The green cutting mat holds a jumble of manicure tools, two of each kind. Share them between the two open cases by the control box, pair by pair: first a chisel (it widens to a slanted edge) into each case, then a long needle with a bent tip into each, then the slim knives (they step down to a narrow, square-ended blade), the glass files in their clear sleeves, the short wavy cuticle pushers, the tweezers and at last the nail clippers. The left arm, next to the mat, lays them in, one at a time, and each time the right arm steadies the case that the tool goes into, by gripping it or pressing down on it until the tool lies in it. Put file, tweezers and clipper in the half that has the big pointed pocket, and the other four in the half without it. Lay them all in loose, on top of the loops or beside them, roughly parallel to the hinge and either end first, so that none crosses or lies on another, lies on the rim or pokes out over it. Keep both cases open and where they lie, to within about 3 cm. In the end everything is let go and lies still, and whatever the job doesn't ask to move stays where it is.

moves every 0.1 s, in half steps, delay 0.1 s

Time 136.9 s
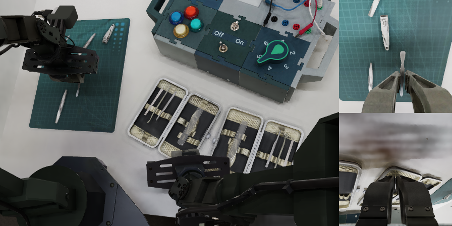C571 R476678279477586545597523507000 L423667321496600500599504486005

R512514497 L580506467496518500500
R512514497 L578506465496516502500
R512514497 L578506467496516502500
R512514497 L578506467496516502500
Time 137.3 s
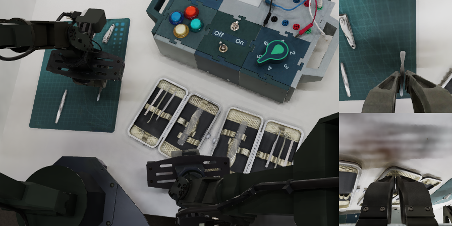C571 R476678279477586545597523507000 L437667317495600499597504478005

R512514497 L576506466494516502500
R512514497 L574506466494518502500
R512514497 L574506466494518502500
R512514497 L574506468494516502500
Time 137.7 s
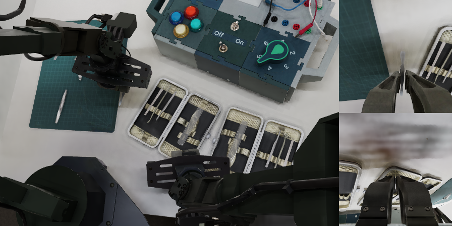C571 R476678279477586545597523507000 L448667313495600499595505470005

R512514497 L572506472496516502500
R512514497 L567508474496516504500
R512514497 L561512476494516504500
R512514497 L555518479494516504500
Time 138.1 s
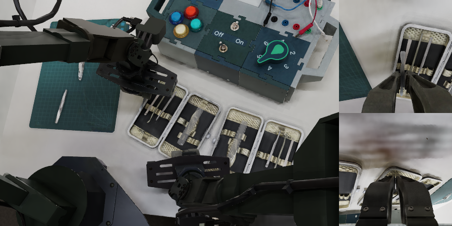C571 R476678279477586545597523507000 L460667309494600498592505462005

R512514497 L533516484496510502500
R512514497 L529518484496510502500
R512514497 L527520486496510502500
R512514497 L525518489496510502500
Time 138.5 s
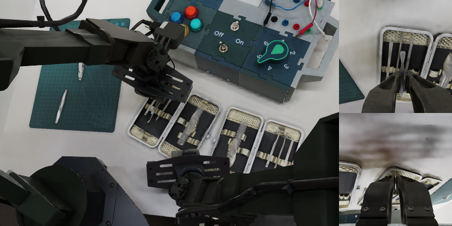C571 R476678279477586545597523507000 L467669307492600497589506456005

R512514497 L523518489496510502500
R512514497 L521520489496510502500
R512514497 L519520487496512502500
R512514497 L513516489496508502500
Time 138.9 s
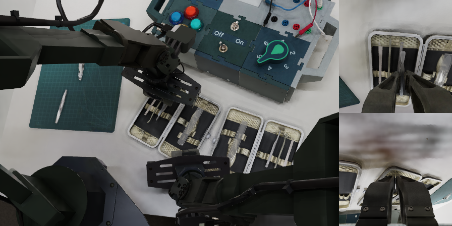C571 R476678279477586545597523507000 L470671307492600497588506452005

R512514497 L510518491496508502500
R512514497 L510520491496510502500
R512514497 L509520489496510502500
R512514497 L510518491498508502500
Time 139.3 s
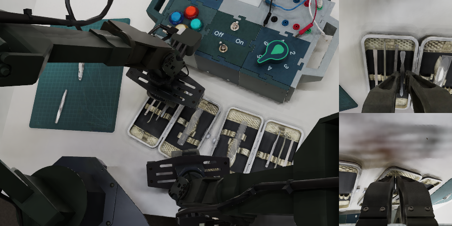C571 R476678279477586545597523507000 L471673306491600496586505449005

R512514497 L508518494498508502500
R512514497 L504516494498506502500
R512514497 L504512492
R512514497 L504508494
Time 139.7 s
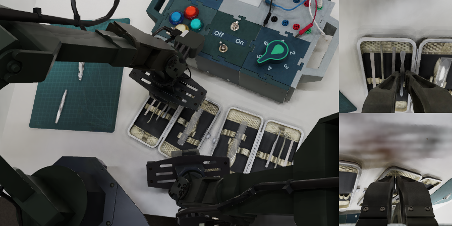C571 R476678279477586545597523507000 L472674306491600496585506448005

R512514497 L502508492
R512514497 L504508494
R512514497 L504508494
R512514497 L504506494
R512514497 L502502498
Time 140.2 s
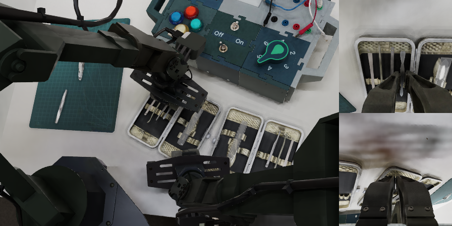C571 R476678279477586545597523507000 L472675306490599496585506447005

R512514497 L500502498
R512514497
R512514497
R512514497
R512514497
R512514497 L500500498500500500514
R512514497 L500500498500500500508
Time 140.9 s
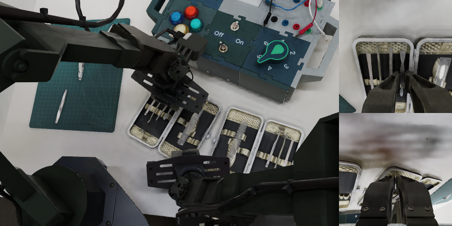C571 R476678279477586545597523507000 L472675305490599496584506446009

R512514497
R512514497
R512514497
R512514497
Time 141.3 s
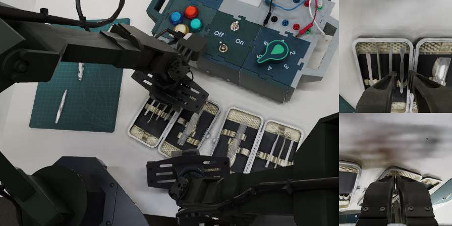C571 R476678279477586545597523507000 L472675305490599496584506446013

R512514497
R512514497 L490484505
R512514497 L483470511500498498500
R512514497 L461462526502498496511
R512514497 L442462539502496496511
R512514497 L431472546502494498507
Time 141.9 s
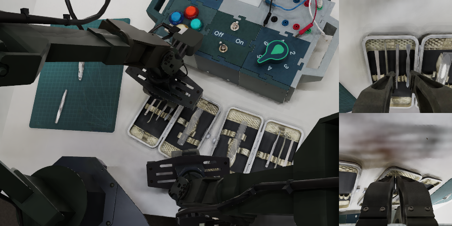C571 R476678279477586545597523507000 L469671308491600496583505445020

R512514497 L429482546502494498500
R512514497 L426490544
R512514497 L426494544
R512514497 L427494548502494498500
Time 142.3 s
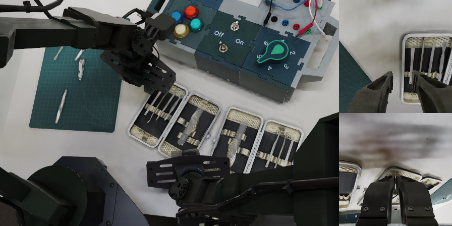C571 R476678279477586545597523507000 L457669315492600496584504446024

R512514497 L429494552504494496500
R508500500 L429496554504496496500
R502486502 L429498554504496498500
R502468502 L429498552502494498500
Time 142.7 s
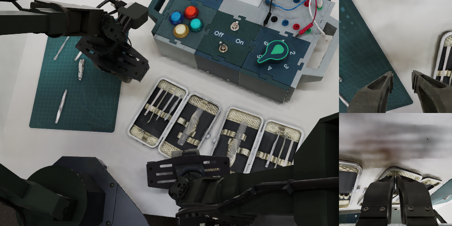C571 R476678278478587544597521507000 L444668323494600496584503446024

R498452502 L429498552
R502444504498506502500 L427498552
R513450509494510500500 L427500552502496498500
R537462512492514498500 L427498552504496496500
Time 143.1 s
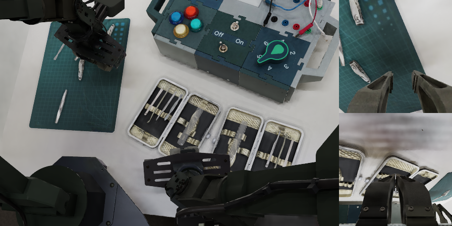C571 R477671279479588544598520506000 L432668331495600497585503447024

R559472517490516497500 L427498552504494496500
R572484504490516495500 L427496552502494498500
R576492490490514495500 L425496552502494498500
R567498474492514494500 L429496550
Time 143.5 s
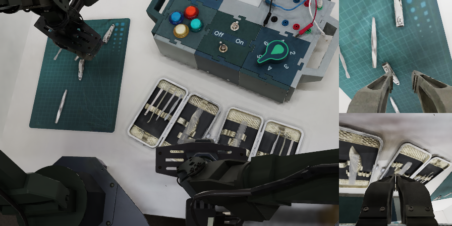C571 R486666280485590540598518496000 L421669339496600497585502448024

R558500465492514494500 L433496546504494498500
R548502459492512494500 L440498541
R542500456492512494500 L444498539
R526502470494508494500 L461498526
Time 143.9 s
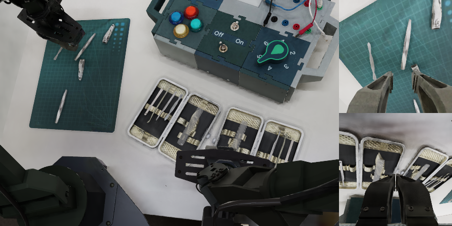C571 R496666275491593537598515487000 L410669345497600498586501449024

R522502473494508494500 L465500524502496498500
R524504471494510494500 L465500526
R519502475496508496500 L469498522
R517506477496506494500 L471500520
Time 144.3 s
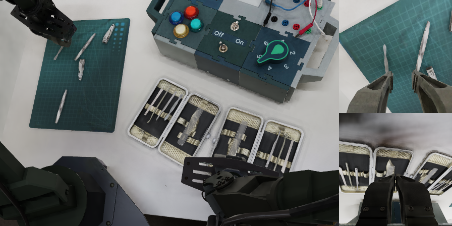C571 R499666270495594534597512481000 L405670349498600498586500449024

R515506479496508494500 L473500520504496498500
R515508481496508494500 L475500517
R509506485496504496500 L479498513
R507508488496504496500 L481500513
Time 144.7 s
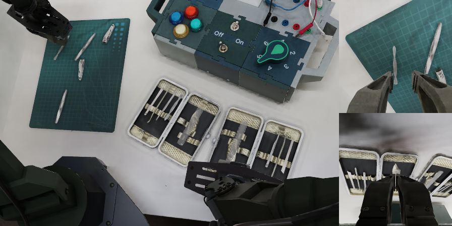C571 R501667268498595532597510476000 L403671351499600498586500450024

R509510485496506496500 L481502515
R509512485498506496500 L479502513
R507514490 L481500513
R507516490 L485500511
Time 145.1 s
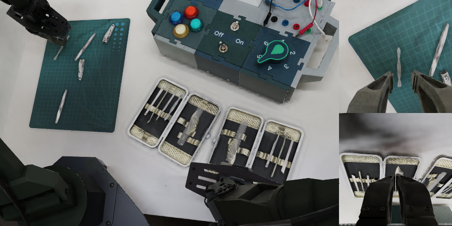C571 R502668266500595530596509472000 L401673351500600498586499450024

R506512494 L487500511
R506510494 L487496511
R506508496 L486494509
R506508496 L488492509
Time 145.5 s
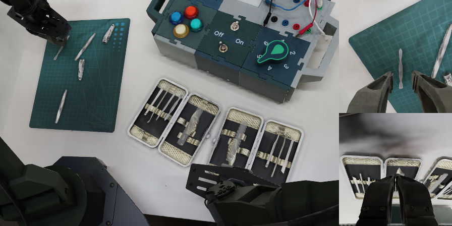C571 R502668266500595530595509471000 L401674352500600498586499450024

R506508496 L488492509
R506508496 L488492509
R506506496 L490494507
R504504498 L492494504
R504504498 L496496504
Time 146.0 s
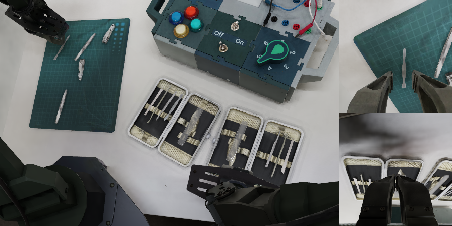C571 R502669265501595530596508472000 L400673352500600499587500451024

L500496502
L500496502
L500496502
hold
L500502498502500498500
L500508494
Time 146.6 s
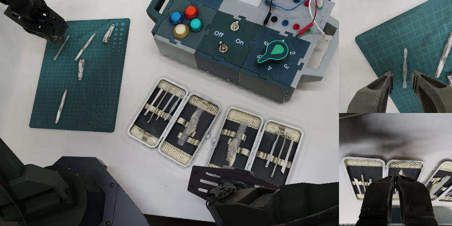C571 R503669265501595530596507472000 L400673353500600499587500451024

L501510490
L501512484500498500500
L505518480
L503516480
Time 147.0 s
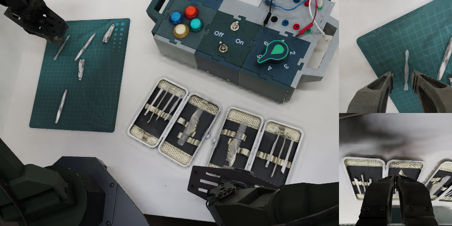C571 R503669265501595530596508472000 L399674353500600501587501451024

L503518480
L505520480
L505520480
L507524476494498498500
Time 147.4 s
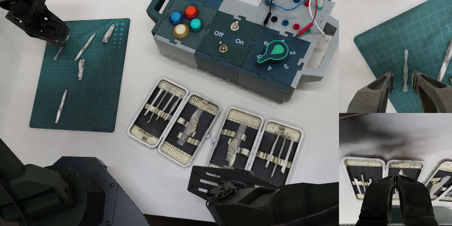C571 R503669265501595530596507472000 L399675352499600503587502451024

L507526476
L507528476494498498500
L507528476
L507528476
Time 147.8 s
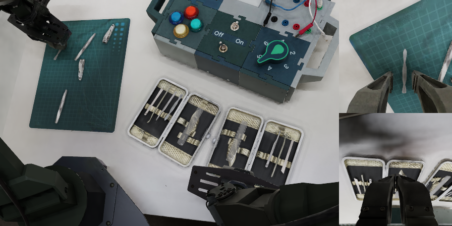C571 R503669265501595530596507472000 L400677351499600502587502451024

L507526476
L509528475
L500500500500500500500
L500500500
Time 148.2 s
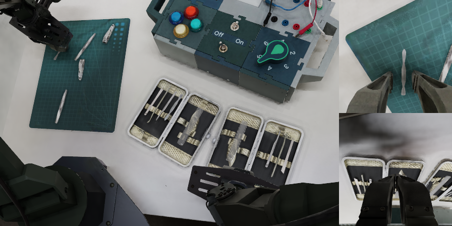C571 R503669265501595530596507472000 L400679351499600503587502451024

L502502496
L500502496
L502502496500500500476
L502502496500500500476
L502504494498500500489
L502502494
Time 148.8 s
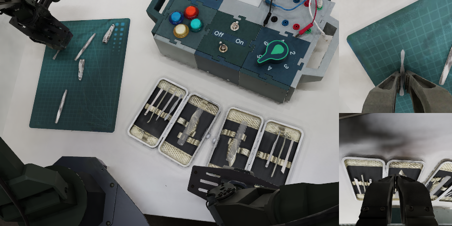C571 R503669265501595530596507472000 L400679351499600503587502451005

L502502494
L502502494
L502484496498500500507
L502462496
L502444498
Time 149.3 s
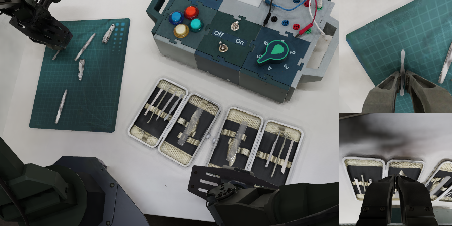C571 R503669265501595530596507472000 L400678350499600502587502451005

L500434504
L500454504
L500476502
L500490504
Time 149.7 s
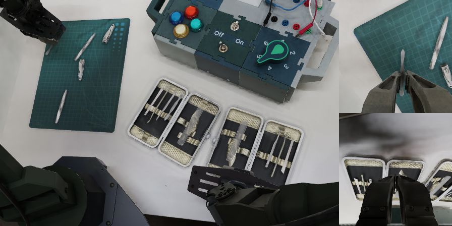C571 R503669265501595530596507472000 L400669350499600501587501450005

L498492504
L500494504
L498492506
L500494504
L500496504
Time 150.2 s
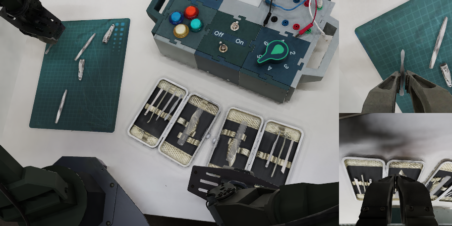C571 R503669265501595530596507472000 L400669350499600502587502451005

L500496502
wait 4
R498510506 L516500493
R499520514 L533500482
R499530516 L554502469498500502500
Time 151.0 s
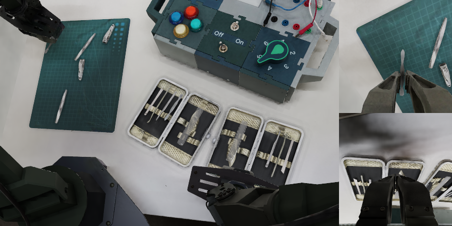C571 R503671265501595530596508473000 L401668349499600503588502452005

R503532514 L570502462
R503530510 L576504458
R500526506 L573504454498502502500
R502522504 L573506452
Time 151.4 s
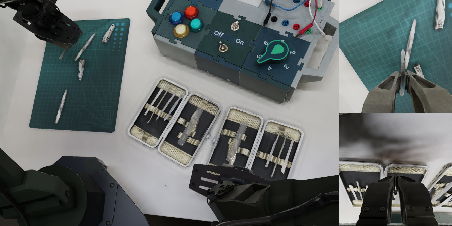C571 R503676267501595530596508472000 L413668343498600502588503453005

R502520504 L573504454498500502500
R502514504 L573506452
R504510502 L571506452498502504500
R504506502 L571506452
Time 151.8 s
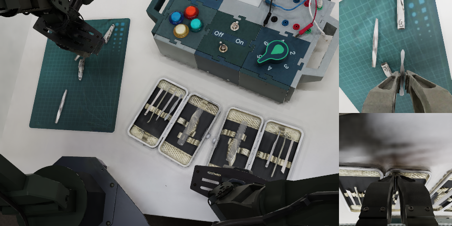C571 R503678267501595530596508473000 L426667336496600502589505454005

R506508500 L571508450
R506506502 L571508450496502502500
R506506500 L569508450
R506506500 L569508450496502504500
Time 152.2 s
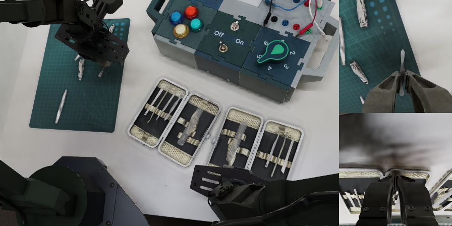C571 R503678267501595530596508472000 L437667330495600502589505454005

R506506500 L569508448
R506506500 L569508448496504504500
R506506500 L569508448496504504500
R506506500 L567508448496502504500
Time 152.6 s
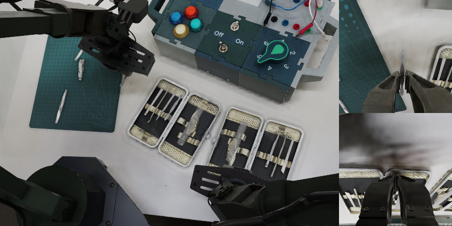C571 R503678267501595530596508472000 L452667323493600502589507455005

R506506500 L567508448496502504500
R506506500 L565508448496502504500
R506506500 L563508448496504506500
R506506500 L563508448496504506500
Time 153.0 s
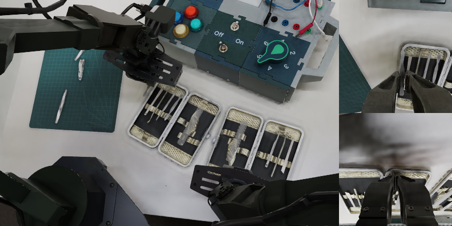C571 R503678267501595530596508472000 L463667316492600502589508456005

R506506500 L565510448496502506500
R506506500 L567508454496502504500
R506506500 L567510454496502504500
R506506500 L565512454496502506500
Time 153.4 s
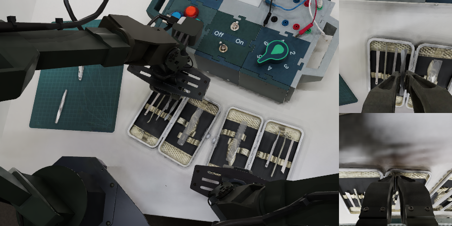C571 R503678267501595530596508472000 L475667308491600502589509456005

R506506500 L567512454496502506500
R506506500 L569512454496502506500
R506506500 L567514452496502506500
R506506500 L567512454496502506500
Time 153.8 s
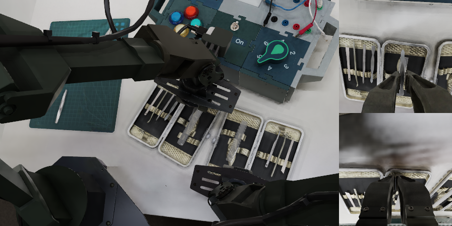C571 R503678267501595530596508472000 L489667300489599501589510456005

R506506500 L567512454496502506500
R506506500 L565512454496502506500
R506506500 L567512454498502506500
R506506500 L564512458
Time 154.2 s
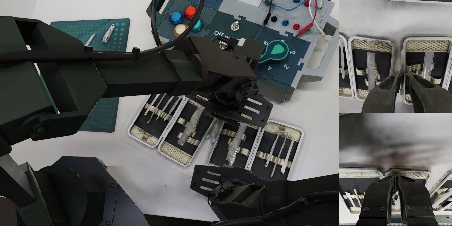C571 R503678267501595530596508472000 L500667294488599500589511456005

R506506500 L558514461498502506500
R506506500 L552516465496500506500
R506506500 L546520467496500506500
R506506500 L527518476
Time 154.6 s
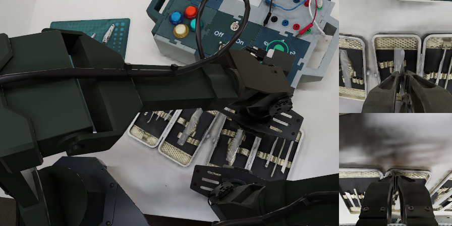C571 R503678267501595530596508472000 L511667288486599499589512457005

R506506500 L523522479
R506506500 L523522481
R506506500 L519520483
R506506500 L515522483500502506500
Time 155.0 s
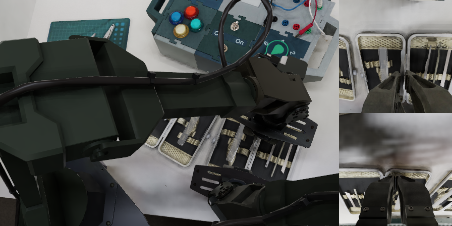C571 R503678267501595530596508472000 L516669285486599499589512457005

R506506500 L513524485500500506500
R506506500 L511524487498502506500
R506506500 L507520490
R506506500 L504522492
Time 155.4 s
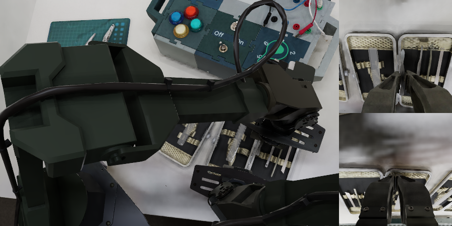C571 R503678267501595530596508472000 L518671283484599499589514457005

R506506500 L504524492
R506506500 L503524490
R506506500 L503522490500502504500
R506506500 L502522492
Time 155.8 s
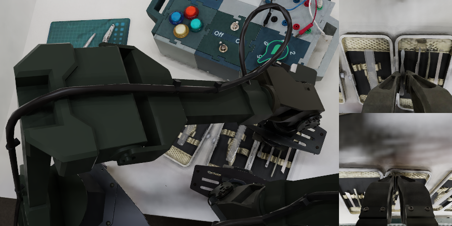C571 R503678267501595530596508472000 L519673283484599498589514457005

R506506500 L502518494
R506506500 L500516496
R506506500 L500514496
R506506500 L500512496
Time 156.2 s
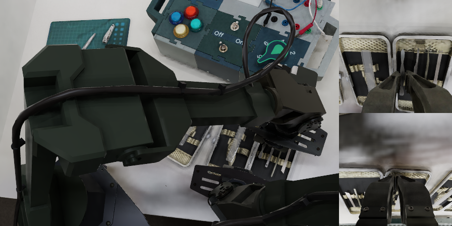C571 R503678267501595530596508472000 L519674283483599498589514457005

R506506500 L498512496
R506506500 L498512496
R506506500 L500508496
R506506500 L500504498
R506506500
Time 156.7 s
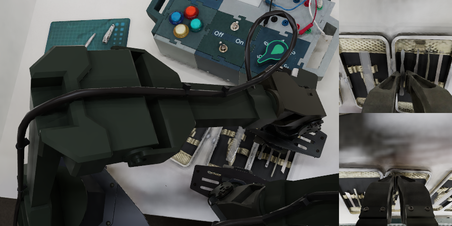C571 R503678267501595530596508472000 L519675282482598499589515456005

R506506500
R506506500
R506506500 L500502500500500500514
R506506500 L500500500500500500508
R506506500
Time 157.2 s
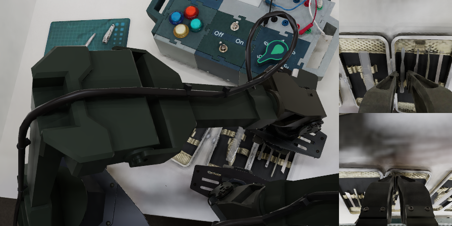C571 R503678267501595530596508472000 L519675282482598499589515456012

R506506500
R506506500
R506506500
R506506500
R506506500 L492486504
R506506500 L482470507498502500500
R506506500 L461460518498502498513
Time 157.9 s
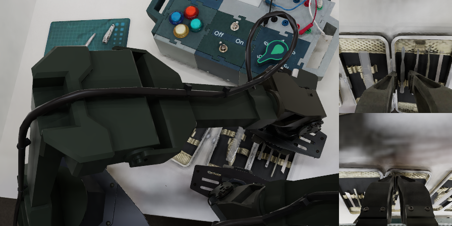C571 R503678267501595530596508472000 L519675282482598499588516456013

R506506500 L442458529498502498513
R506506500 L428470538498500498507
R506506500 L424480542498502498500
R506506500 L424488540
